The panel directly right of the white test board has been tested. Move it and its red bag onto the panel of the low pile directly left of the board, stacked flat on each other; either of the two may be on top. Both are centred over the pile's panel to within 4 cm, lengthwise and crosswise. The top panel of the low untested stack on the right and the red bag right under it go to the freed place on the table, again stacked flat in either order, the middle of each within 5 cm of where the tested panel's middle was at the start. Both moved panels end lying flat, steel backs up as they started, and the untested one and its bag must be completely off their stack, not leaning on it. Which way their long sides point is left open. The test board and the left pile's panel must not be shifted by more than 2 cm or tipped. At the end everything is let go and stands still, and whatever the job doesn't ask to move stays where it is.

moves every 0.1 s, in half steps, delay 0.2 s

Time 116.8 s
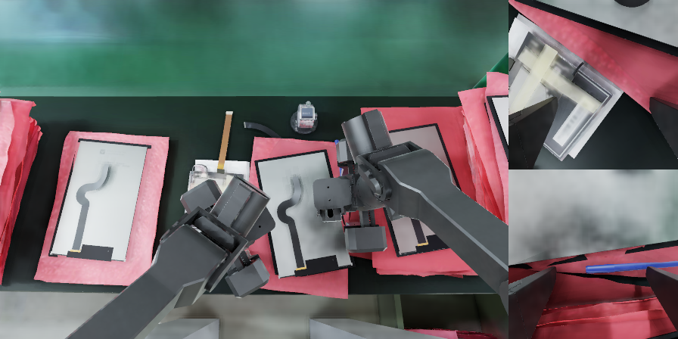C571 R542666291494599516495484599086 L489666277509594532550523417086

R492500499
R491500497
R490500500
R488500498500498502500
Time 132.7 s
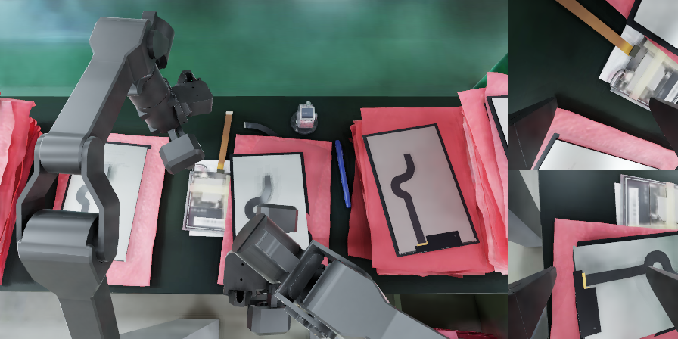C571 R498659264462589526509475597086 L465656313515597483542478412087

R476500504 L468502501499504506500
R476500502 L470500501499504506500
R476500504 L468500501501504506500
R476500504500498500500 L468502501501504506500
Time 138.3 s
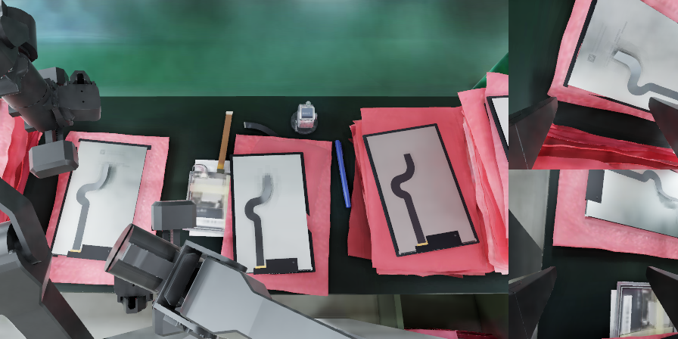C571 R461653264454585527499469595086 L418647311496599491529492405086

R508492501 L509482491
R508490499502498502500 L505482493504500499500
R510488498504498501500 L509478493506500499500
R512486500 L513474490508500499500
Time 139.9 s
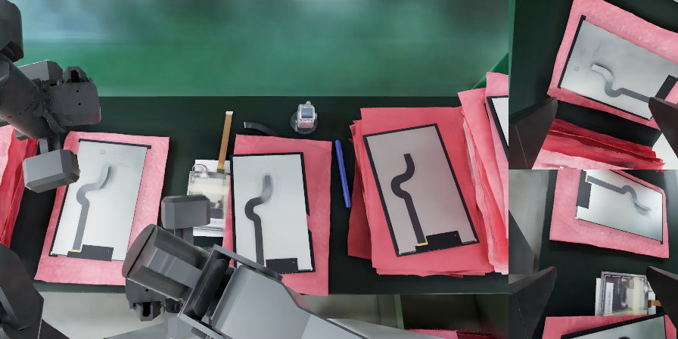C571 R466643265449580532499462593086 L426633304499600501529501404086

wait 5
R507500507
R526498522504500497500
R554496546509502493500
R581494567512506486500
R607494579513510482500
R634494583513510478500
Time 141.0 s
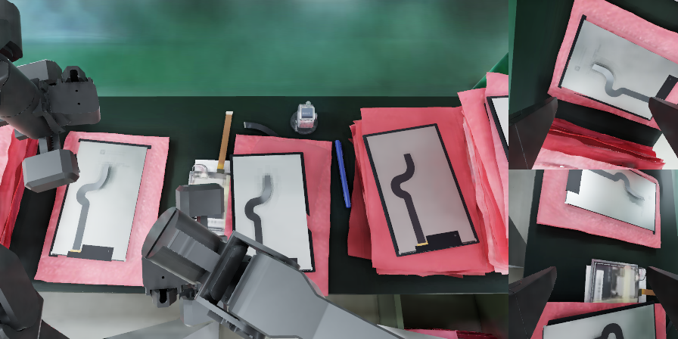C571 R474643271453581535499459591086 L426633304499600501529501404086

R658496579512510474500
R674496569512510472500
R688500550509512468500
R693500529507512467500
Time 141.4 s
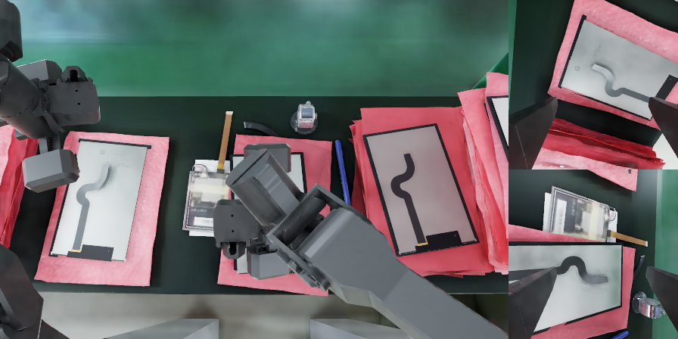C571 R502641287468583545498452588086 L426633304499600501529501404086

R696504509503512465500
R688508486499510466500
R677510467495510466500
R660512449491510469500
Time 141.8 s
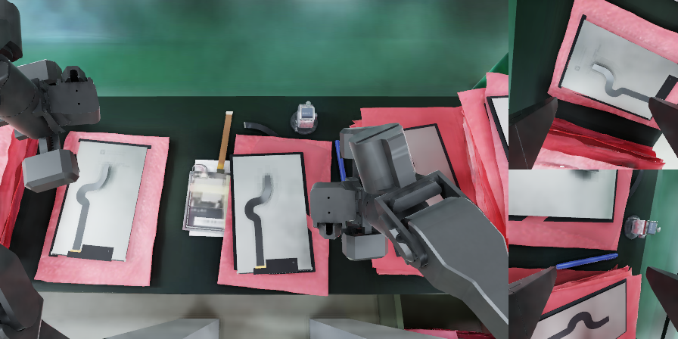C571 R540641292491586550493450586086 L426633304499600501529501404086

R640514438490510473500
R619514431488508476500
R599514430487506480500
R577512436487506484500
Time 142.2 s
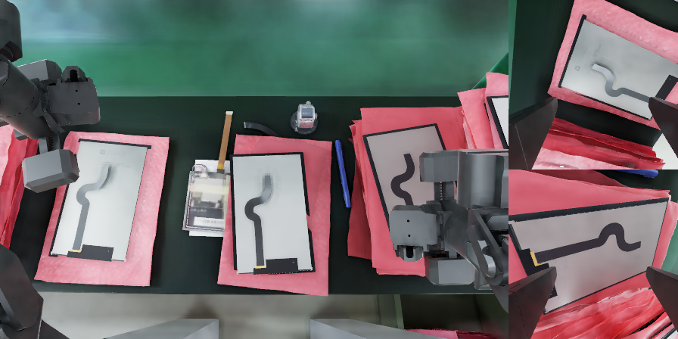C571 R572643282512589544490457590086 L426633304499600501529501404086

R558512445488504488500
R538506460491502491500
R522504474495502495500
R507502491
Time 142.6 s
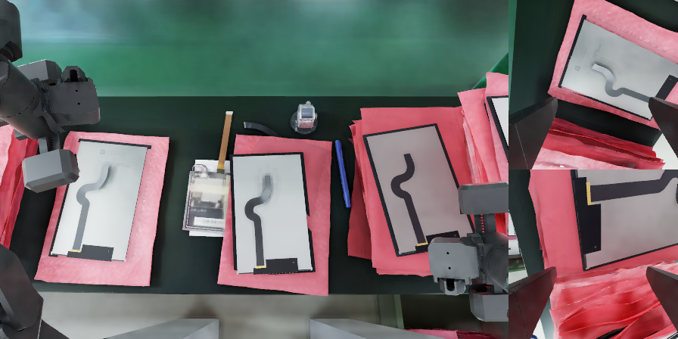C571 R586646270523590536489466593086 L426633304499600501529501404086

hold
hold
hold
hold
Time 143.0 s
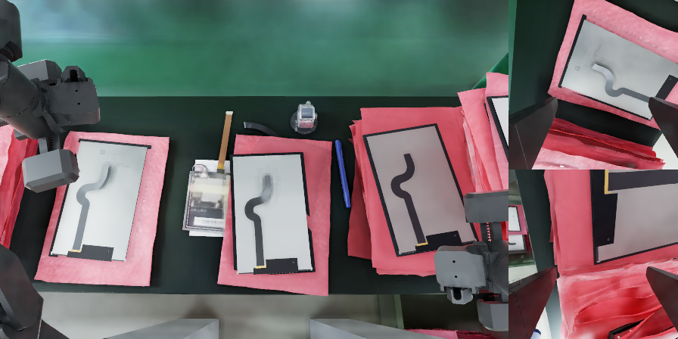C571 R588646267524591535488467594086 L426633304499600501529501404086

L505502505
L515502518504498499500
L532506536510494497500
L550514551513490492500
L570516564515486490500
L588518572516484485500
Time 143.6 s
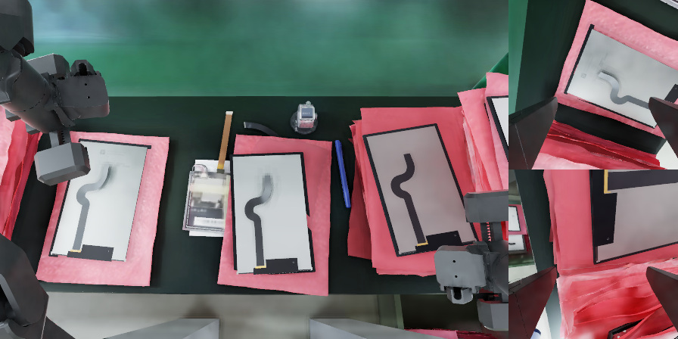C571 R588646267524590535488467594086 L430634309500600505532505405086

L607518577517484481500
L625520578519482477500
L643518573518482473500
L658518565515482467500
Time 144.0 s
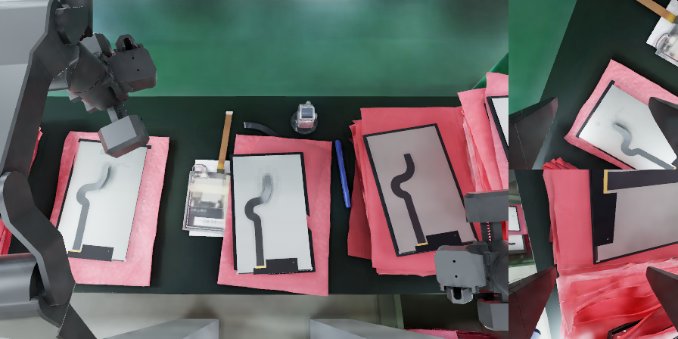C571 R588646267524590535488467594086 L449638323509598517543512411086

L668514555511484464500
L676512542506486463500
L682512527502488461500
L682510511500490460500
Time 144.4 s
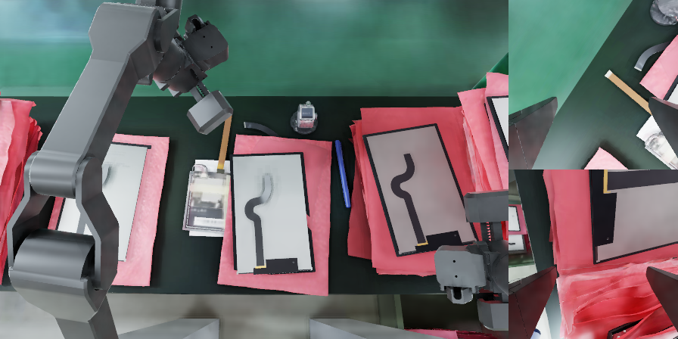C571 R588646267524590535488467594086 L481642336526592528557509418086

L680508497496492460500
L670506484492496463500
L656506472489498465500
L636504465487498470500
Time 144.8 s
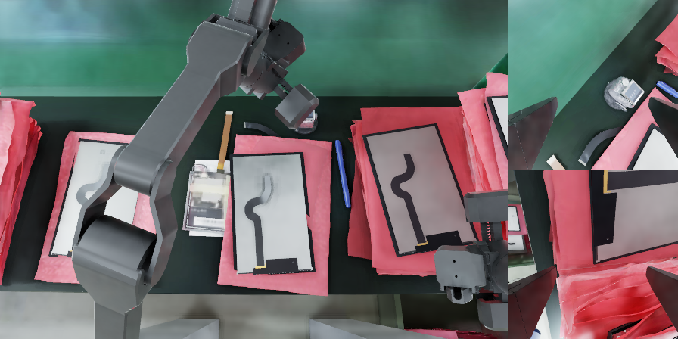C571 R588646267525590535488467594086 L517644338547583530563493423086

L618502464488500474500
L594500467489500479500
L567500474490500485500
L540500484495500491500
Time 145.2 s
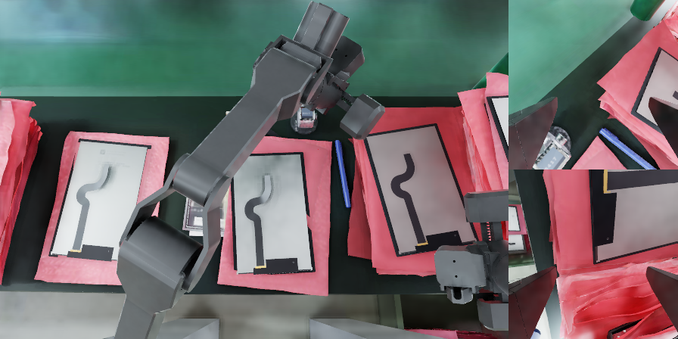C571 R588646267525590535488467594086 L543645331562575525561474425086

L515502494
L502504498
L498504500
hold
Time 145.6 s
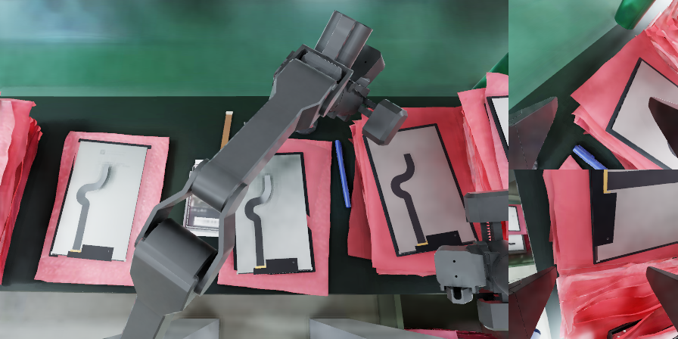C571 R588646267525590535488467594086 L550645329566572523560469426086

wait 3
R492498503498500502500 L491502493501502504500
R487498506 L479502485
R481496509499500504500 L475500482501502506500
R481496509499502504500 L475502482501500508500
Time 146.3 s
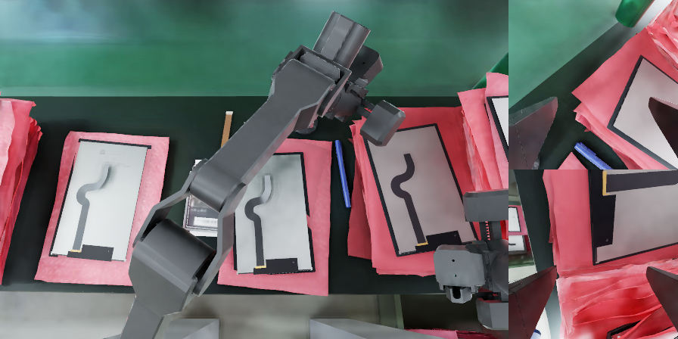C571 R587646268524591535489467594086 L549646328565572522560469426086

R481496511499502504500 L477498483501500508500
R481498511499500504500 L477502481501502506500
R483496509499500504500 L477502481501502506500
R489498506 L484502488
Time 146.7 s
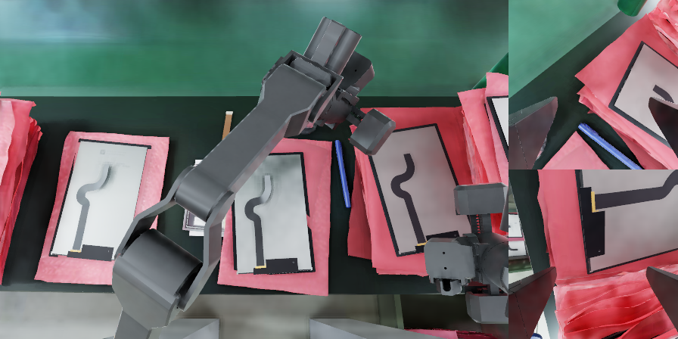C571 R583645270522592533490468594086 L544645324562575522560473425086

R489498506499500504500 L484500490503500504500
R483498509 L479500485503500506500
R481496511501500504500 L477500481501500506500
R479496509499502504500 L477500481501502506500
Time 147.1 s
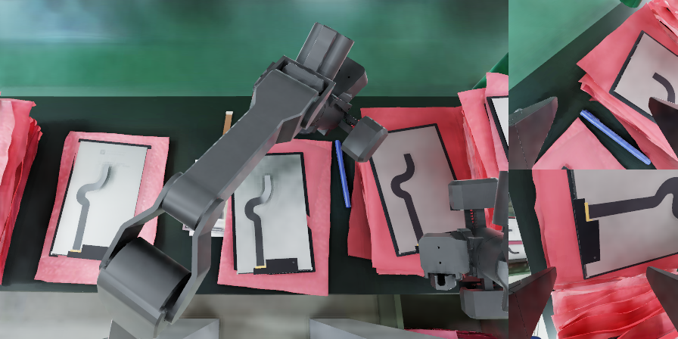C571 R581645271520593532491469595086 L540645321560577523561475424086

R483496509 L475502482501502506500
R483496509499500504500 L475504482501502508500
R481498511 L475502482501500508500
R487498508498500502500 L482500487
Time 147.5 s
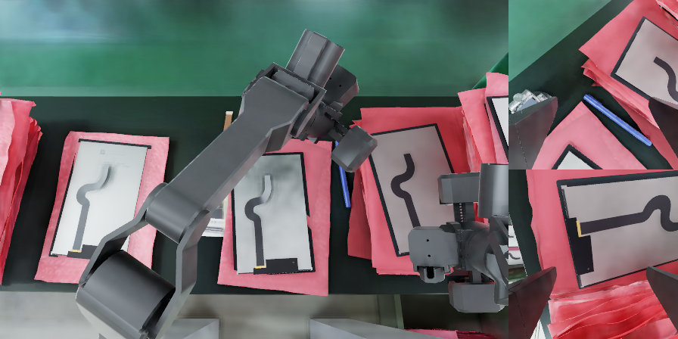C571 R577645273518593531492469595086 L535645318557579523561479424086

R485498506499500504500 L482500487501502504500
R485496508 L477502483501502506500
R481496511499500504500 L475500484503502506500
R479496511 L475502482503500506500
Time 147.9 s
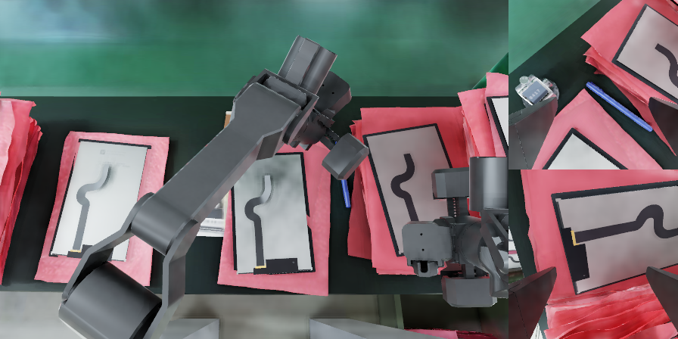C571 R574644274515594531493470595086 L531645315554581523561481423086

R481496511499502504500 L477502481501500506500
R481496511 L475500484501500506500
R481496509499500504500 L477498483501502508500
R489498506 L484500488
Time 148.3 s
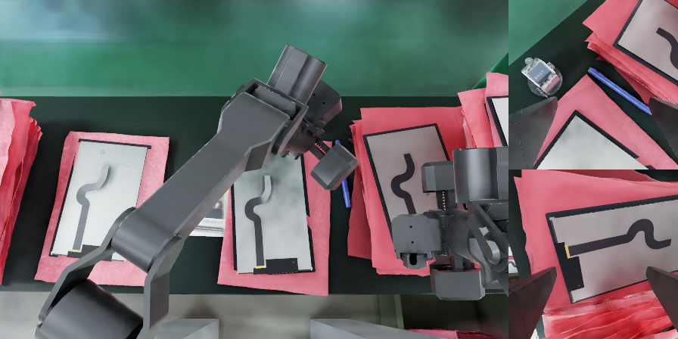C571 R570644276513595529495471596086 L527645311551583524561485422086

R489498506499500504500 L484502488501502504500
R485498508 L479502485503500504500
R481496511499500504500 L475502482503500506500
R481496511 L475500484501500508500
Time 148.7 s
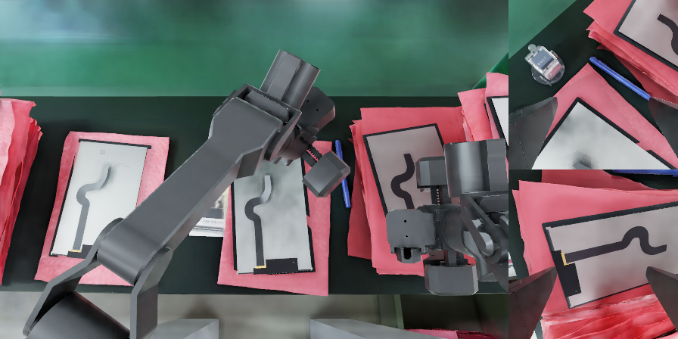C571 R567644278511595528495472596086 L523645308548585524561487422086

R481496509499502504500 L475498484501502506500
R479496511499502506500 L475500482501502506500
R481498509 L475502482501500506500
R489498506 L484502488
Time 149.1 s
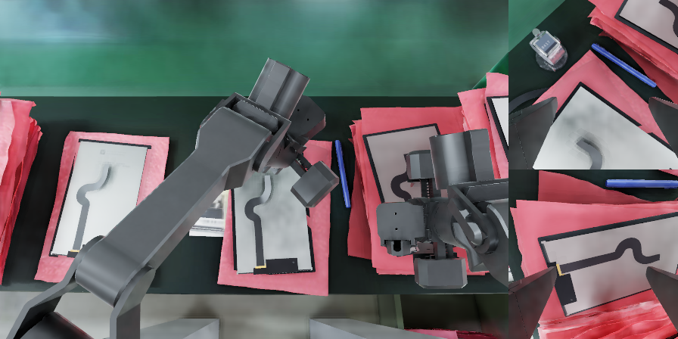C571 R563643280509596527497473596086 L518645305544586524561491421086

R489498506498500502500 L484502488501500506500
R485500508499500504500 L481502485503502506500
R481500511 L475502482503502506500
R481502511499500504500 L475502484501502506500
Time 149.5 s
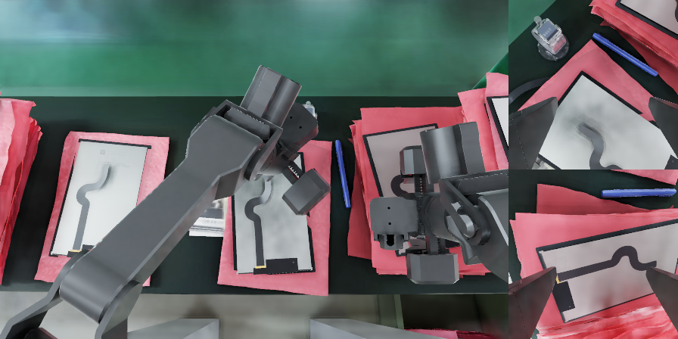C571 R560643281507596526498474596086 L514645302542587525561494421086

R481500511499500504500 L476502486501500506500
R481500509499500504500 L475502482501500506500
R479500509499500504500 L475504482501500506500
R485500508 L481502485501502506500
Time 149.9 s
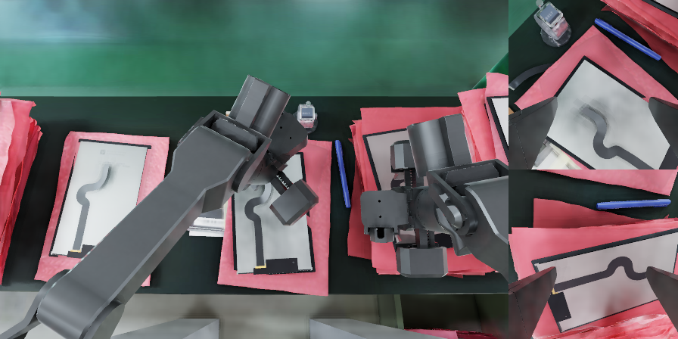C571 R557644283504597525498475597086 L509645299538589525560497420086

R487502508499502504500 L480504487503502506500
R483504509 L478504485503500506500
R479504509499500504500 L477504481501500506500
R479502509499500506500 L475504482501502506500
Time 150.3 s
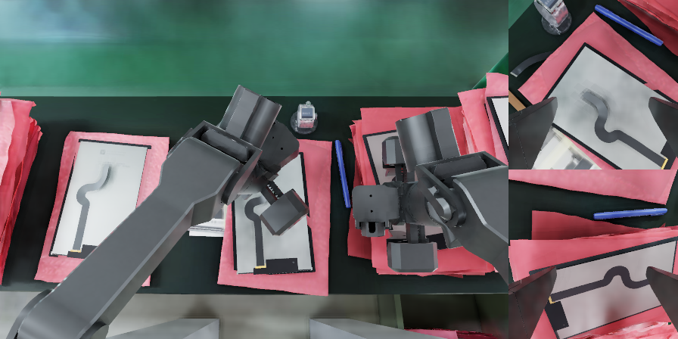C571 R554644284502597524500476597086 L505646295535590526559500419086

R481502509 L475504482501502508500
R481504509499500504500 L477506481501502508500
R481504511499500504500 L477504483501500506500
R487502508 L484504488
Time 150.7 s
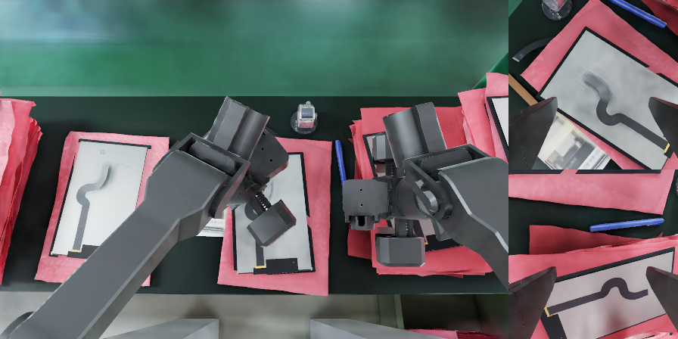C571 R550645286499597523501477597086 L500647292531591526558504419086

R487502508498500502500 L484502488503502504500
R483502509499500504500 L478504485501502506500
R481504509 L475504482501502506500
R481504509499500504500 L475504484501500506500
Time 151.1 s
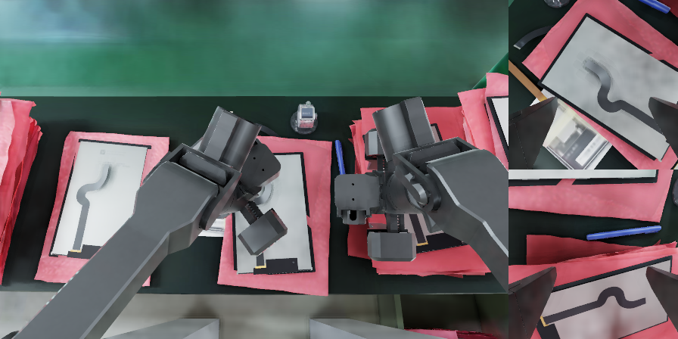C571 R547646287497597522502478598086 L496647289529592527558506419086

R479502511 L477506481501500508500
R481502511499500506500 L475504484503502508500
R481502511 L473506482503500506500
R487502506 L484504486
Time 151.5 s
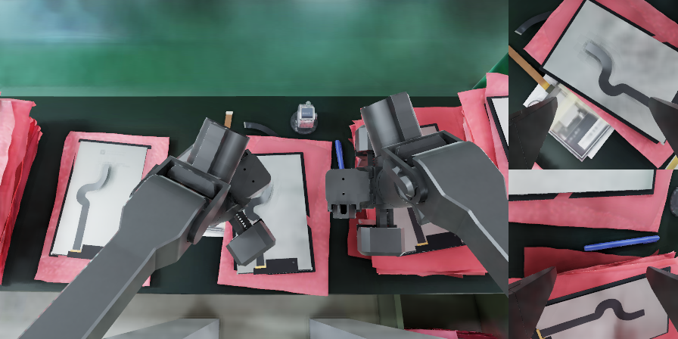C571 R543647289495598521502479598086 L492648286525593528557509418086

R487502506498500502500 L484504488501502504500
R485504508499502504500 L479504485501502506500
R481504511 L475506482501500508500
R481504509499500504500 L475506482501500508500
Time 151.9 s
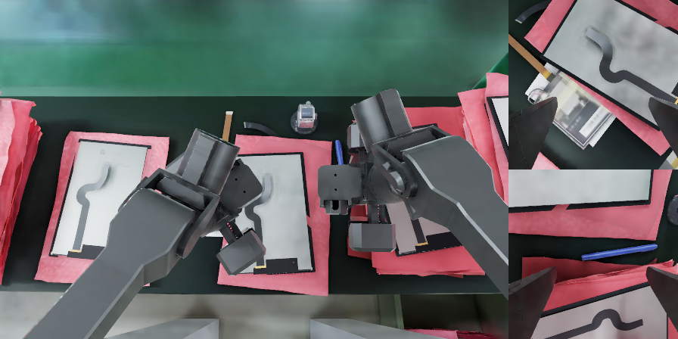C571 R540648291492598520503480598086 L488648283522593529556512418086

R481504509 L475504484501500506500
R481504511499500506500 L477504481501502506500
R481504509 L478504485
R487502508 L484502488501502504500
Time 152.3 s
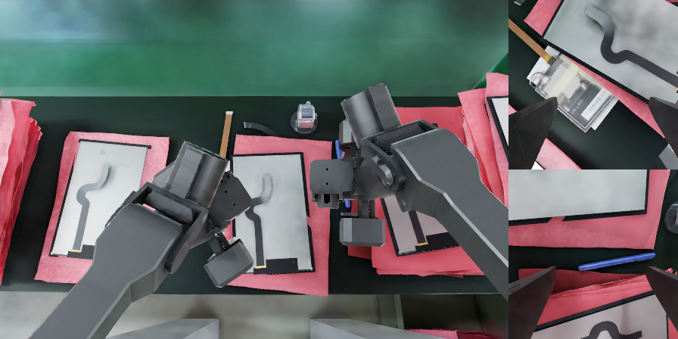C571 R536649292490598519504481598086 L483649279518594530555515418086

R489502508498500502500 L484502490
R489502508 L486502488501500506500
R487500506501500504500 L484502488
R489500506 L486504488501500504500
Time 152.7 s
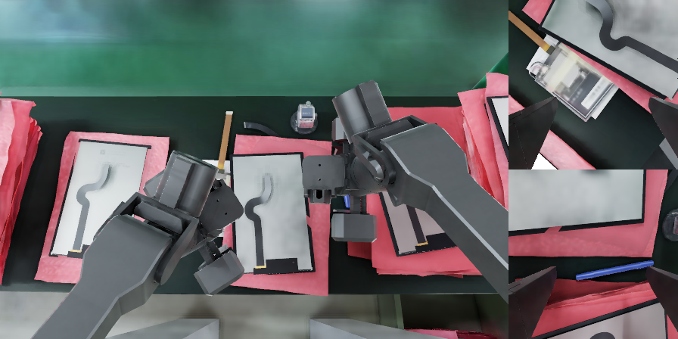C571 R534650294488598519504482598086 L479650277516594530553517417086

R491502505498500502500 L487502492500500502500
R491502505 L489502492501502504500
R492502503498502502500 L491500493
R492500503 L491502491
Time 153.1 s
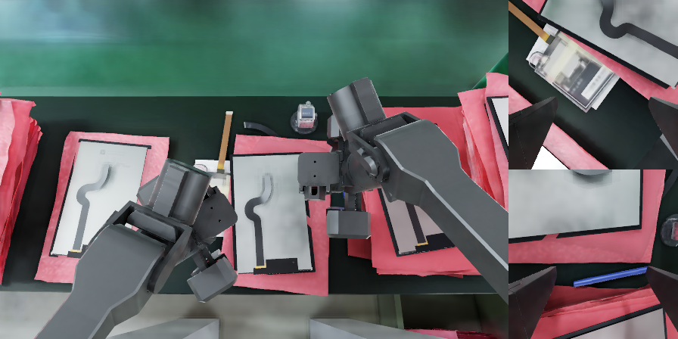C571 R532650295487597518505482598086 L477650275514594530553519417086

R493500505 L491502493500500502500
R493500505 L493502493
R495502505500500502500 L493502495501500504500
R494500503 L493502493
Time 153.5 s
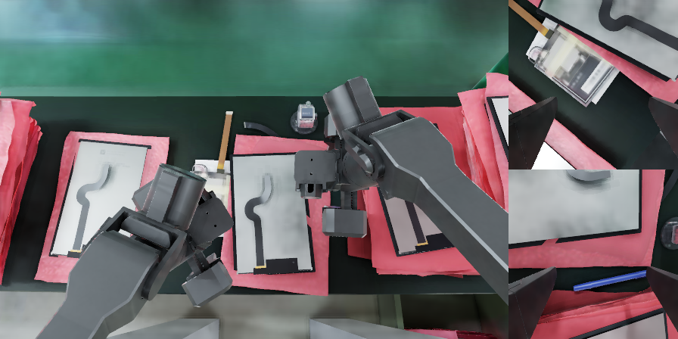C571 R530650295486597518506483598086 L475651273513594531552520417086

R494500503 L493502493
R495502505 L493502495
R492500503498500502500 L493502495500502502500
R494502503 L493502493
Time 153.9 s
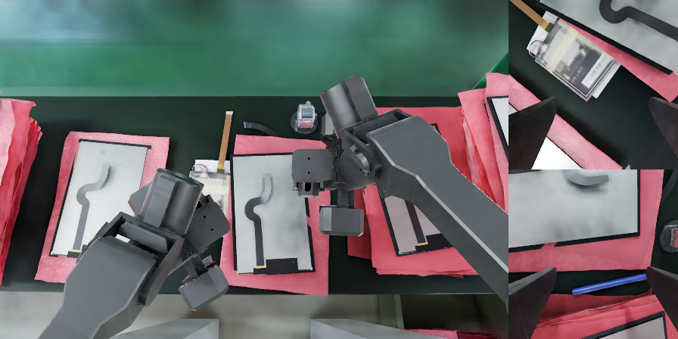C571 R529651296485597518506483598086 L473651272511594531552521417086

R494500503 L493500493
R494500503 L491502495500500502500
R495498505 L495500497
hold
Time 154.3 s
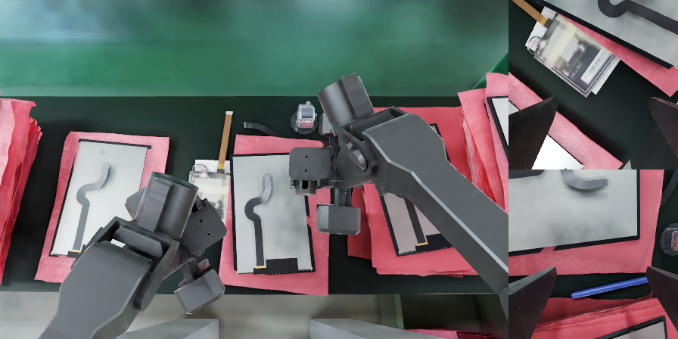C571 R528651296484597517506484598086 L472651271510594531551522417086

hold
hold
hold
hold
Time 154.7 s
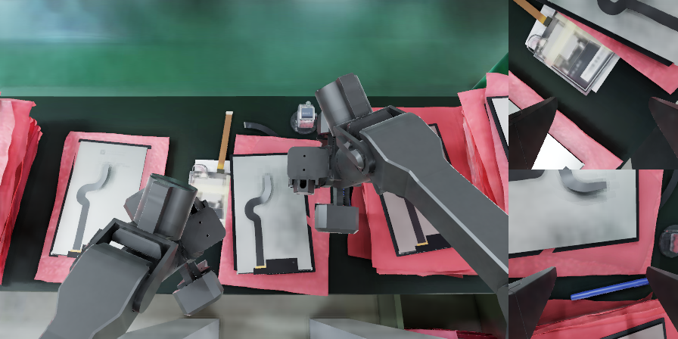C571 R528651297484597517506484598086 L472651271510595531551522417086

hold
R501512496 L500512500
R503522493499502494500 L502522498
R503530493498502490500 L501528496
R503528493500502490500 L502528498
R505528493501502492500 L502528498
R505526491499502492500 L502526498
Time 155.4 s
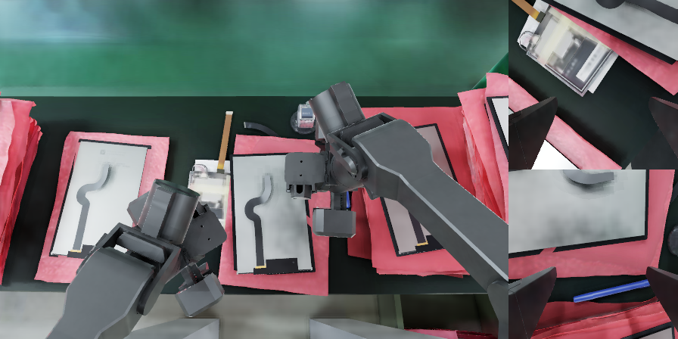C571 R528655296488598517506484598086 L472655270510595531550522417086

R505524493499502494500 L502522500
R502514498 L502514500
R500514500499502496500 L502514500
R498514500 L502516500
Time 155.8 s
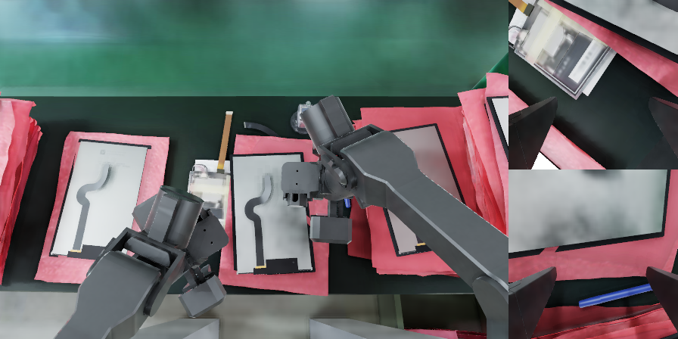C571 R529660294493598517506484598086 L472660270510594531550522417086

R500516500499502496500 L502518500
R500516500501500496500 L502516500
R498514498 L502516500
R500510498499500496500 L500510502
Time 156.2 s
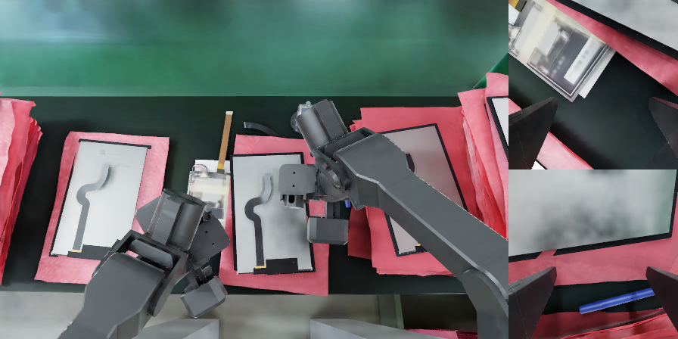C571 R529663294495599516507484598086 L472663270510594531550522417086

R500508500 L502508500
R500506500 L508506499
R500506500 L508504499
R496504499 L508502499
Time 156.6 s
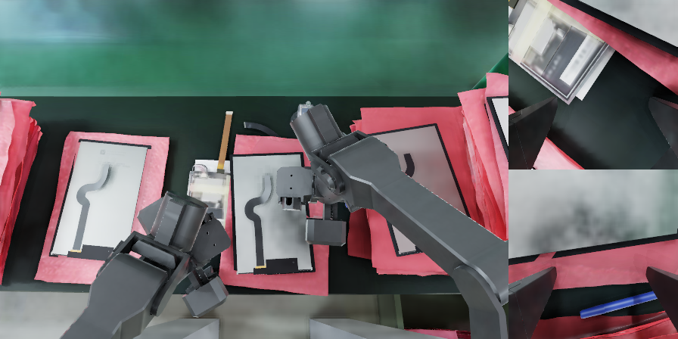C571 R529665294497599517507484598086 L473665270510594531550522417086

R494502499 L508502501
R492498499 L510500500
R494500501 L508500501
R494500499 L504498501
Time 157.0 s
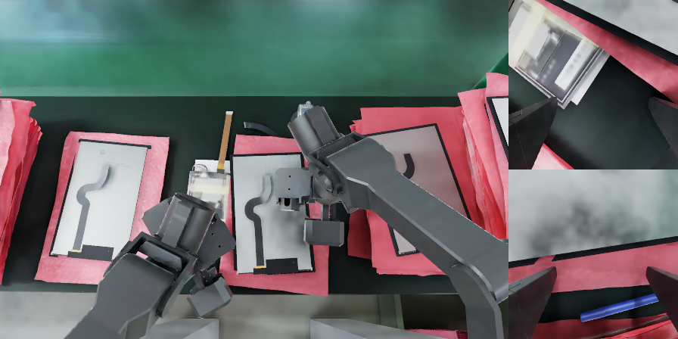C571 R528665294498599517507483598086 L474665269510595531550522417086

R491500497500500502500
R490500500
R490500498
R488500498499500504500
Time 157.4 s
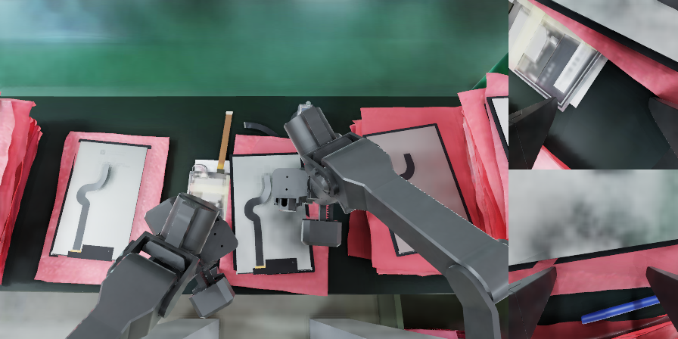C571 R527665294498599517507483598086 L475665270510595531550522417086

R488500500
R494500501
hold
hold
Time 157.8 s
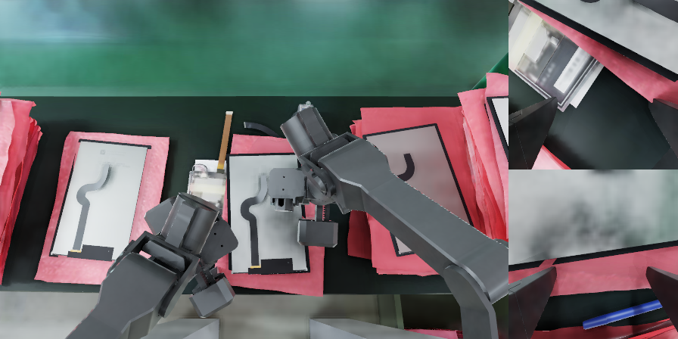C571 R525665294496599517507484598086 L475665270510594531550522417086

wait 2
L502502500
L504504499
R496500499 L504504499
R494498499 L506502497
R492500499
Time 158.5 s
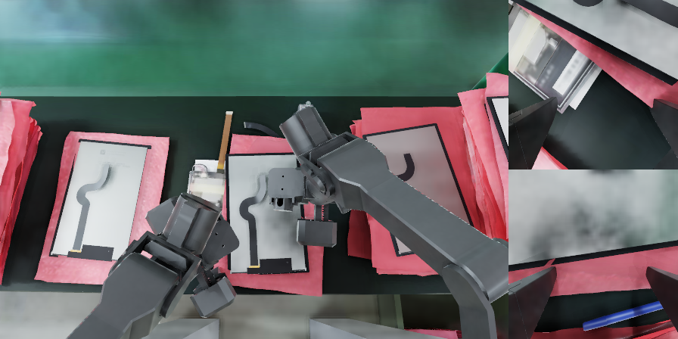C571 R525665294496599517507484598086 L476666270510594531550523417086

R492500499501498504500
R494500499
hold
hold
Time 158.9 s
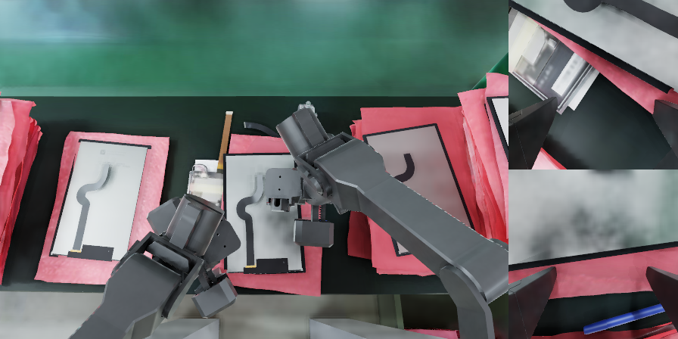C571 R523665294495598517507483598086 L476666270509594532550523417086

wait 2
R498500500
R492502499 L500500500
R490500498 L502500502
R488500498499500504500
R492500499
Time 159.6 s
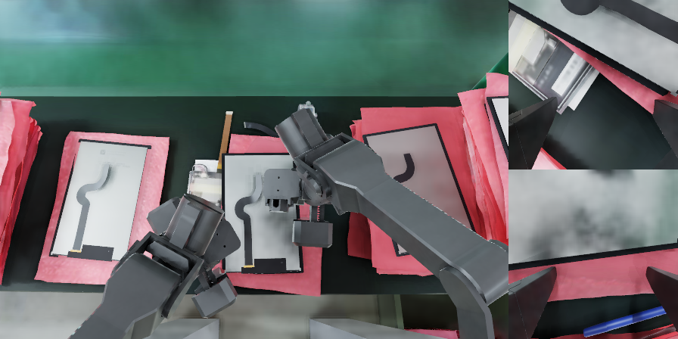C571 R523665293494598517506483598086 L476666270509595531550523417086

R494500499
R496490499 L492492499
R500480498501498504500 L484484500
R500482498 L488484502
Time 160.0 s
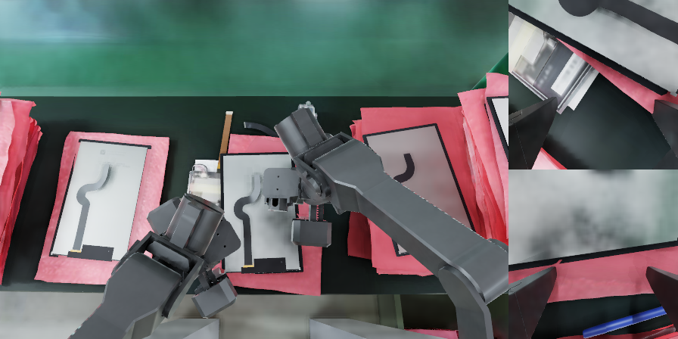C571 R522665294494598517507483598086 L476666269509595531551523417086

R501484496501500508500 L495484507
R501486492502498510500 L500480512498500500500
R502482490502498510500 L498474516496500499500
R500484490503498510500 L498474514
